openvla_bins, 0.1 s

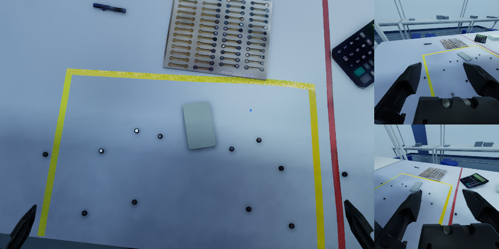R 281 109 476, -36 -81 46, 93 -34 13, 80. L -275 116 485, 38 -80 46, 92 37 -13, 80. Camera 691, -1 -25 -97

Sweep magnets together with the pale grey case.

125 121 130 131 125 128 255 128 128 128 128 128 128 255
